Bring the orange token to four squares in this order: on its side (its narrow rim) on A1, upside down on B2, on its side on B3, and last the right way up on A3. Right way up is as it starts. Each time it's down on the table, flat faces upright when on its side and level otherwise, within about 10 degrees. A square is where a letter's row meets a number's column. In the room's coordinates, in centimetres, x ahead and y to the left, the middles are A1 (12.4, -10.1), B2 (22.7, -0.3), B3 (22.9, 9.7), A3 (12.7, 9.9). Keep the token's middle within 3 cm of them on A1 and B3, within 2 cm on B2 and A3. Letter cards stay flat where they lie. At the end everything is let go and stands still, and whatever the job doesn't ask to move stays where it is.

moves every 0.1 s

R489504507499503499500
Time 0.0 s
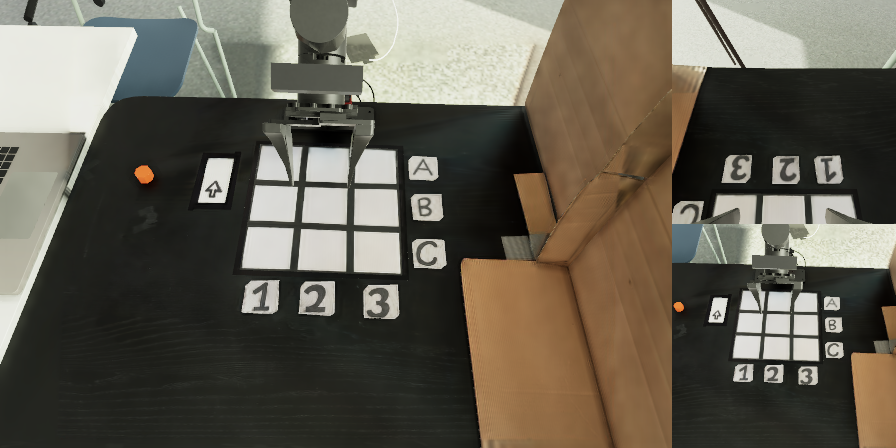C560 R500618334498565424400499503074

R479508514499506499500
R469513521498508499500
R465518525499509499500
R466519524500507500500
R467519522500507500500
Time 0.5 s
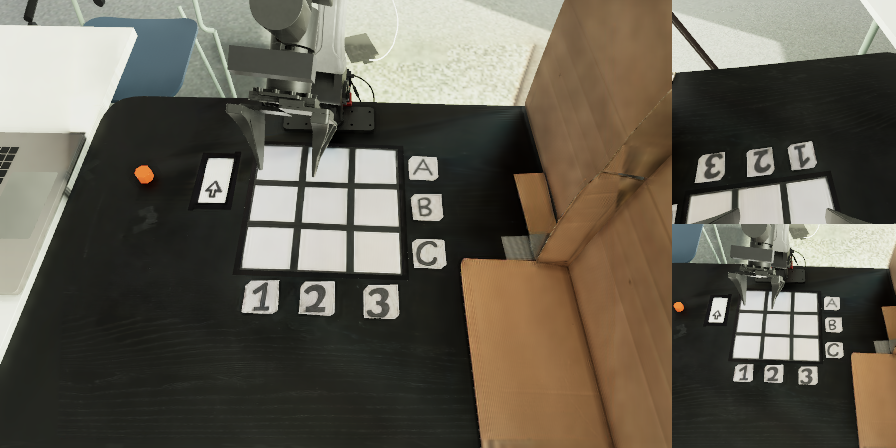C560 R487621342487563424401501517074

R468519522499506500500
R469520522499506500500
R469520522499506501500
R469520521499505501500
R469520520498505501500
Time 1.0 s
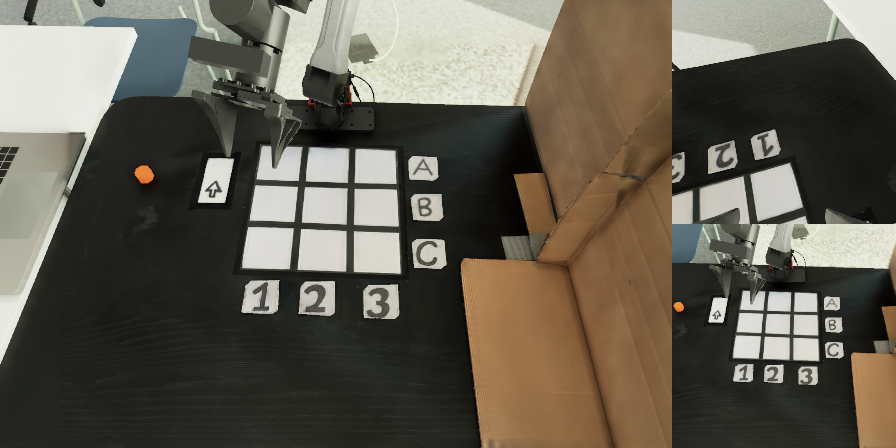C560 R473626351477562425404501529074

R468520520498505500495
R469520519498505500495
R469519518498504501500
R470520518498504501500
R469520518498504501500
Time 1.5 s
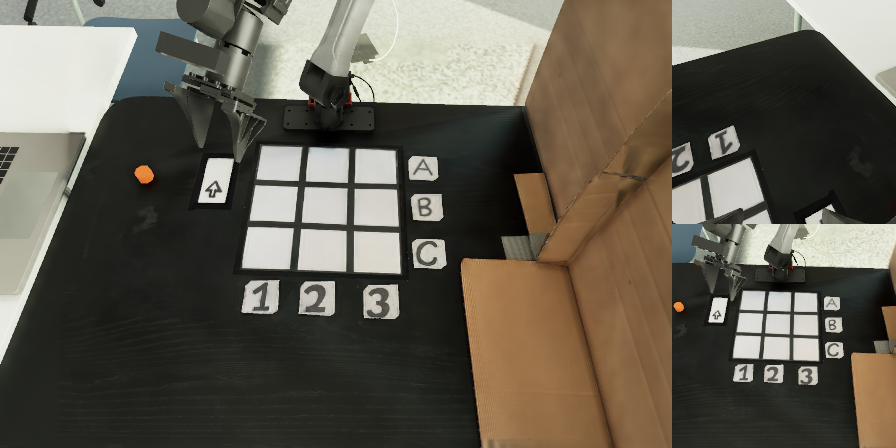C560 R457634361466559427410501543068

R469520518498505501500
R469521517498505501500
R468524516498505501500
R468525516499505501500
R467525516498505501500
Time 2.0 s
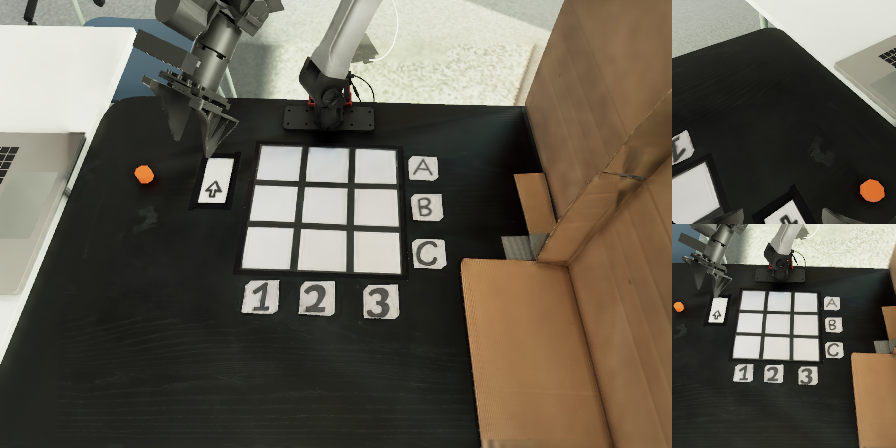C560 R443641370456557431416502555068

R467524515498505501500
R467524515498505502500
R466525514498506502500
R466526514498506502500
R466526514498507502500
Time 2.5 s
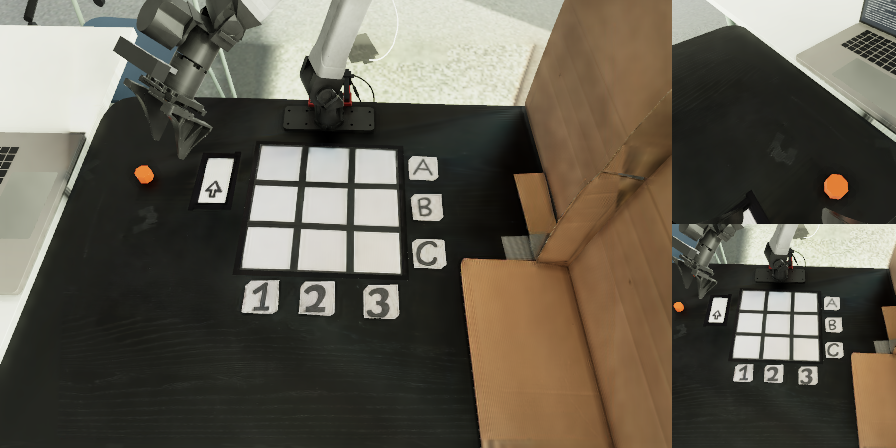C560 R430648376449556435422502563068

R466528512498507503496
R467528510498507503500
R470527509498507503500
R479519507498505502500
R483516505498505502500
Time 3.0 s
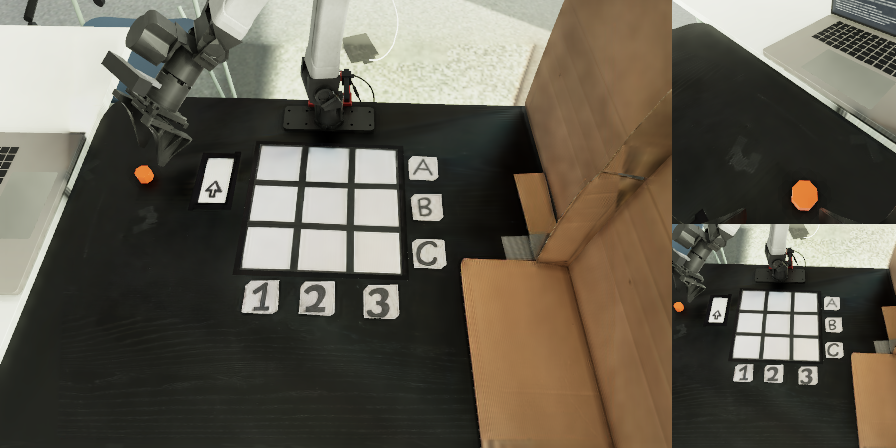C560 R417658380442554439428501569063

R485516504498504502500
R487520503499504500500
R491521505500504499500
R495517505500504499500
R496515505500504499500
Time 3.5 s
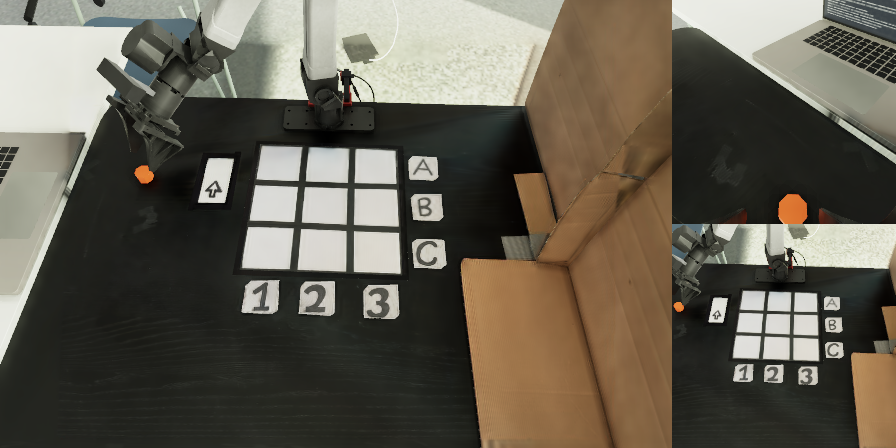C560 R412662379439550439430500571063

R497516504500503498500
R498519504501503497500
R499519504501503497500
R498518503501503497500
R500514503500502497500
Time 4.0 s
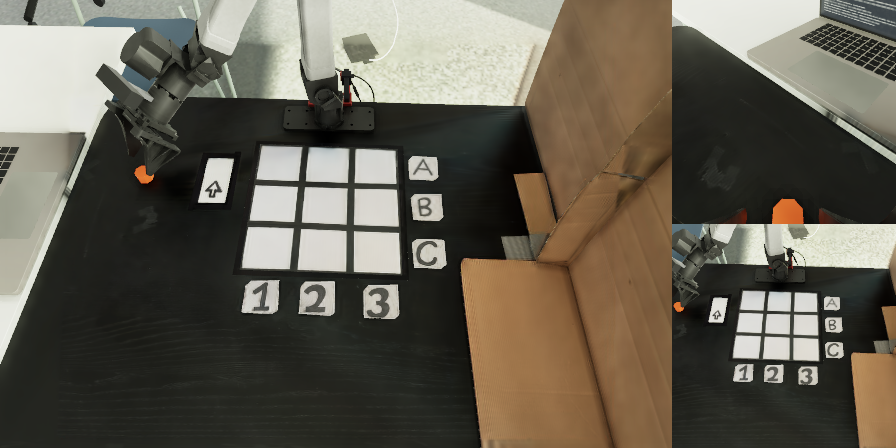C560 R410665379438550440430500572063

R502513503500502497500
R502510504500502498500
R502509504
R504511504501502497500
R505512504501502496500
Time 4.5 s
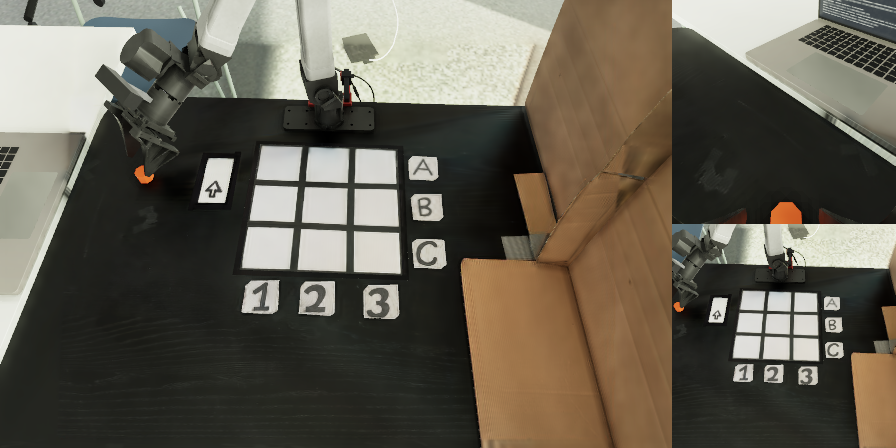C560 R409665379437550440431500572063

R505511504501502496500
R504509503501501497500
R502505503
R501502502
hold
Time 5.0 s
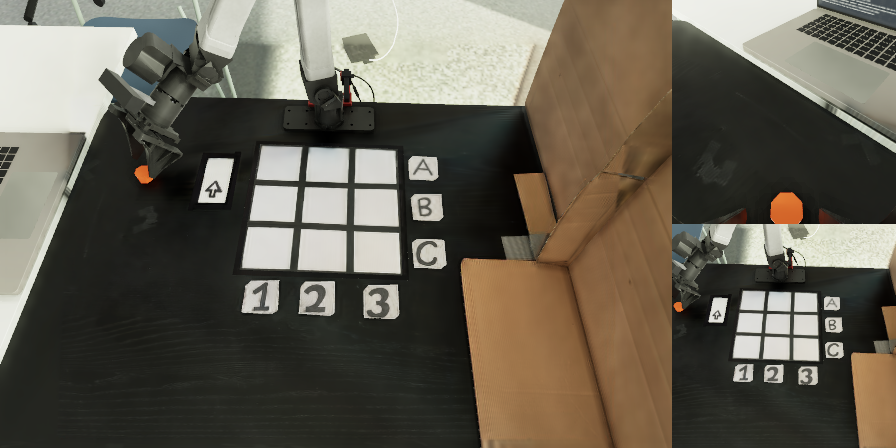C560 R410667380438552441432501573063

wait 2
R498503500
R496505499
R494507498
R492506497
R490502496500500503500
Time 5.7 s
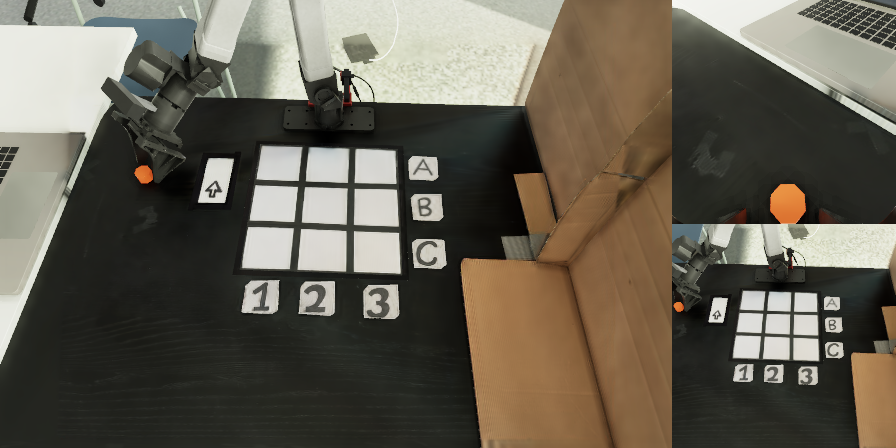C560 R411672380440555442432503573063

R489498495499500504500
R489495494499500505500
R489494494499499505500
R490493494499499505500
R491493495499499504500
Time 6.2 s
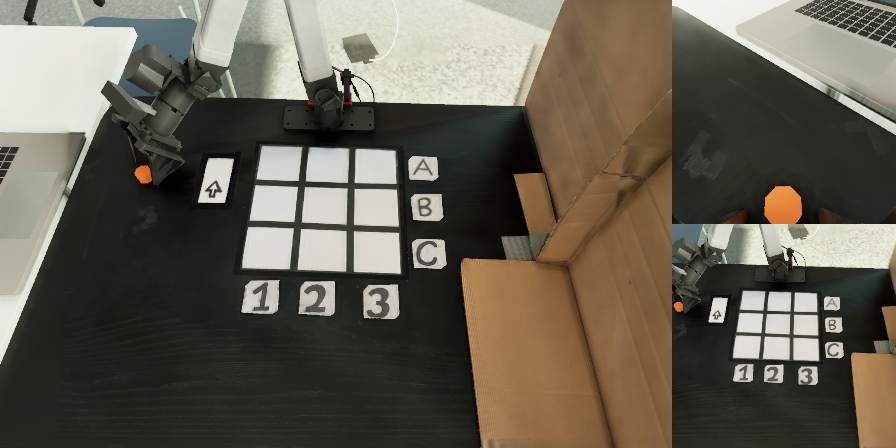C560 R410674380439554442432503574063

R492493494499499503500
R493493495499499503500
R493493494499499503460
R493493495499499503460
R493493495499500503460
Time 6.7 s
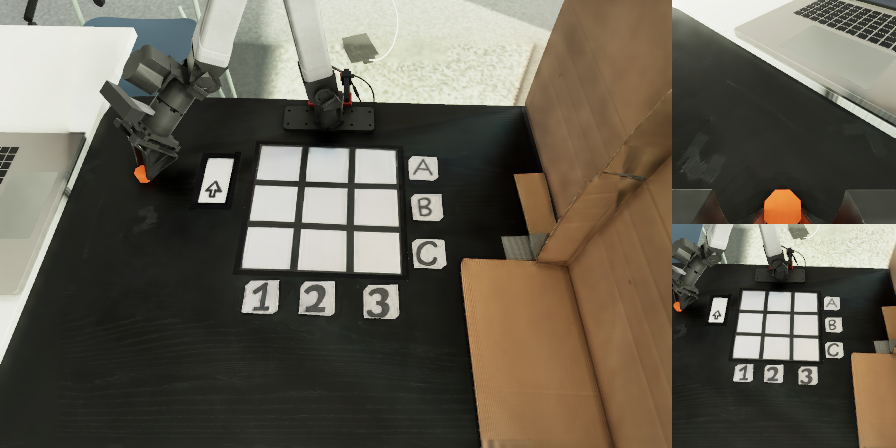C560 R409673380439554442432502574027

R495494496499500502471
R497496497499500502475
R499497498499499501475
R500499498500499501475
R501494499502498498490
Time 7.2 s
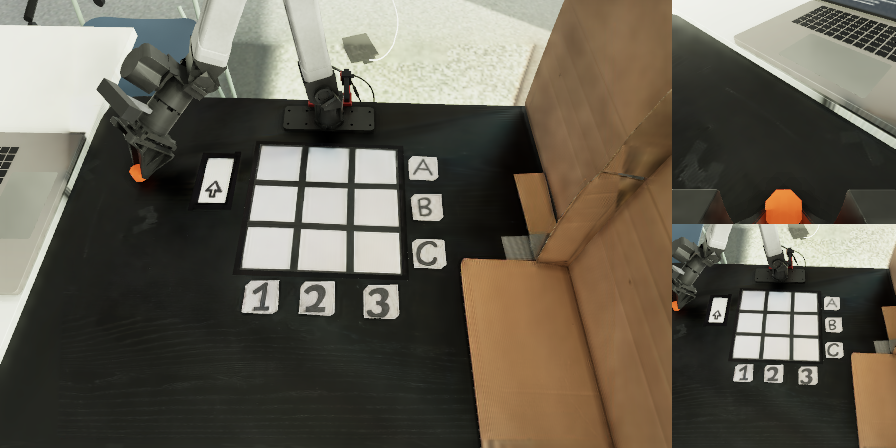C560 R407672379438552442432501574026

R502489499504497496490
R506483500508494491490
R513481502512491488490
R523484504516488485490
R534491506518487482490
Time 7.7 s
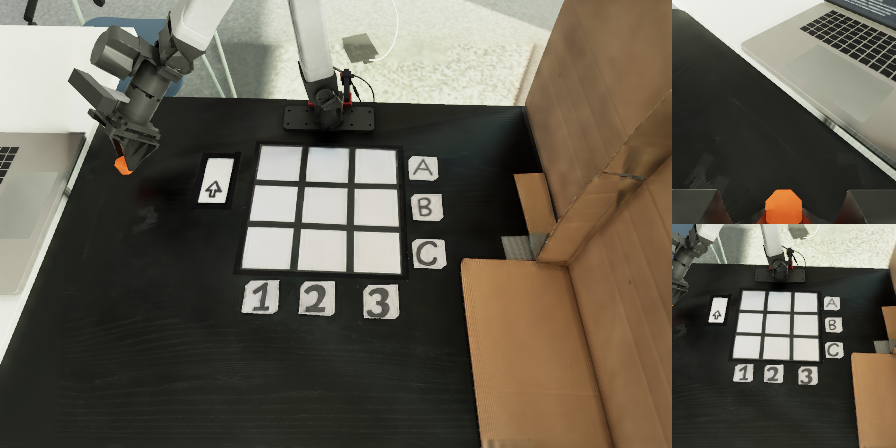C560 R405663377445561442427499569026

R547504510521486479490
R554511513523487478490
R559512515524487478490
R560509516524487480490
R560505518524487483490
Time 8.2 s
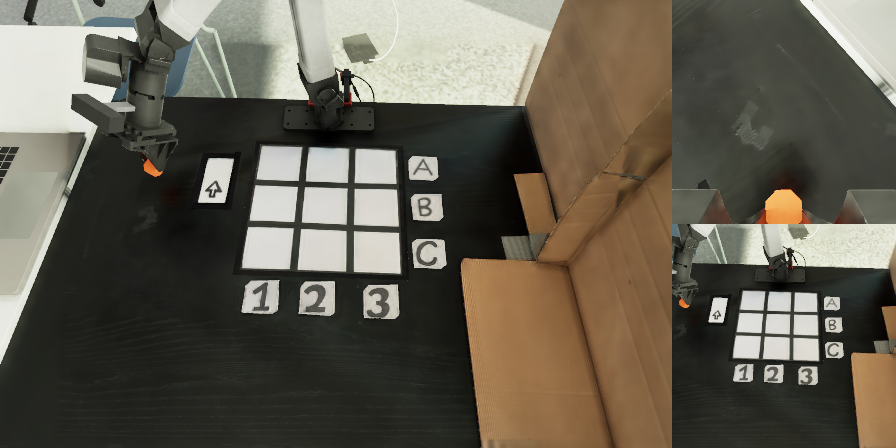C560 R420665377470583453417501555026

R560502519524487484490
R560499520524487486490
R557497519524488488490
R542496518518491491490
R541495519519492492490
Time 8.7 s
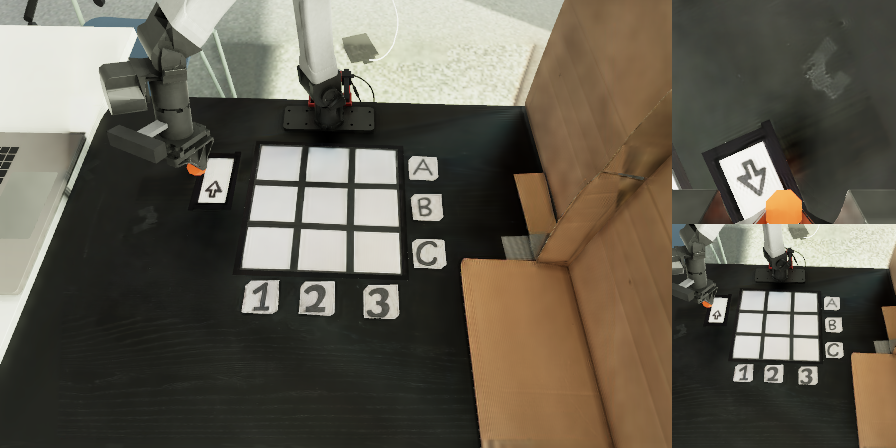C560 R438666379489595471409503542026

R543495519520491493490
R534494517516493495490
R539494515517492494490
R542495518519493493490
R547496520523491493490
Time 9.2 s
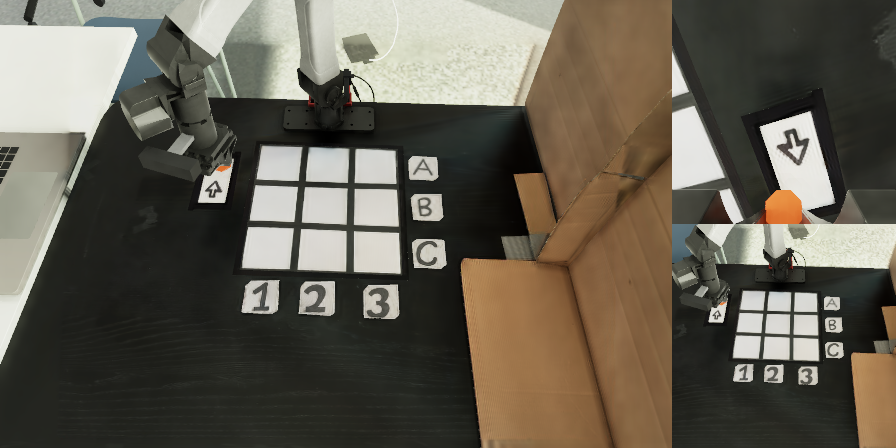C560 R452665381499600492404501529026

R551497519525490492490
R548498522527491493490
R544499525528492493490
R530500524522496495490
R525498522522496496490
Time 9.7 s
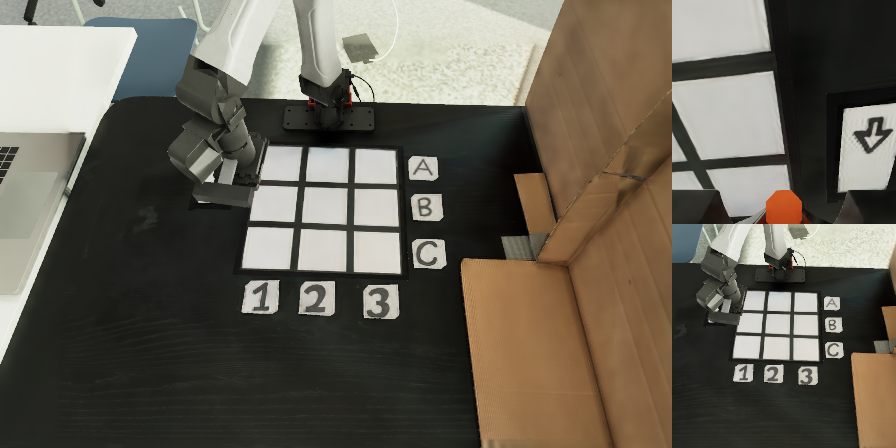C560 R467665383504598518401501515026

R522497520522495497490
R519497518519495497490
R516496514519494498490
R512493513519494499490
R508497512519494499490
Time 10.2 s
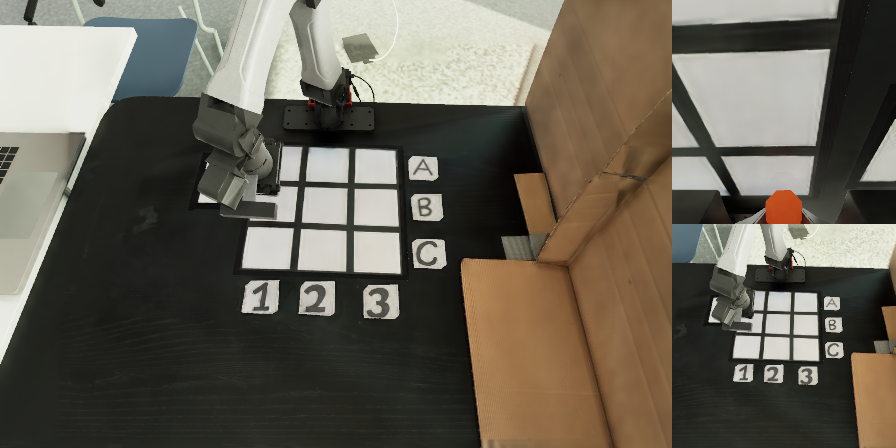C560 R473666386504593537400501507026

R506500511516494499490
R502500511512497500490
R500500510508499500490
R500501508505499500490
R501503507504499500490
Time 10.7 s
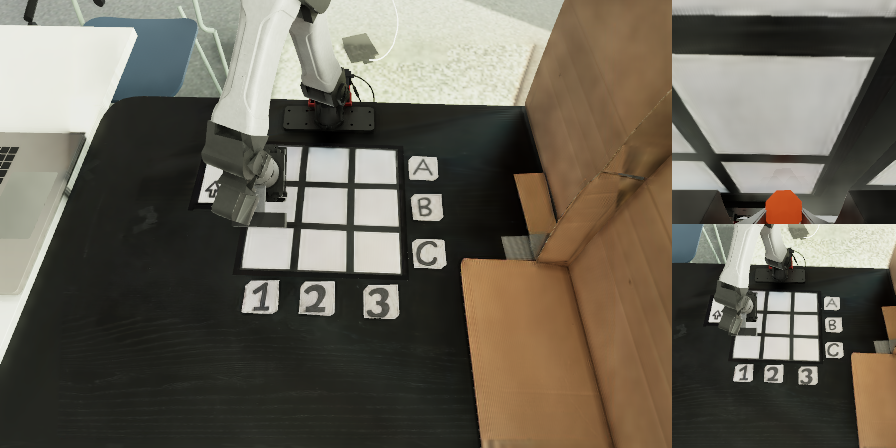C560 R474668387502588548400501502026

R501502506503500500490
R501502506
R501501507
R501500507
R502500507503500500490
R502500507503500500490
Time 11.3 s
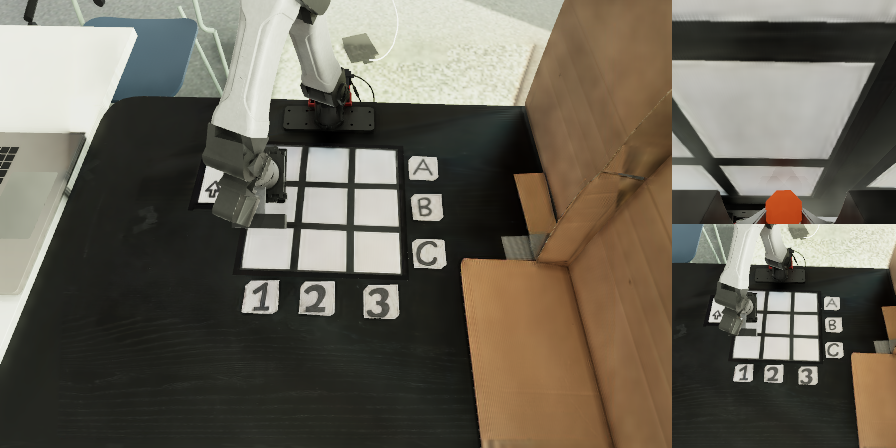C560 R474668387502587549400501502026

R501499507503500500490
R501499505
R501499503
R501499502
R501499502
R501499502
R501499502
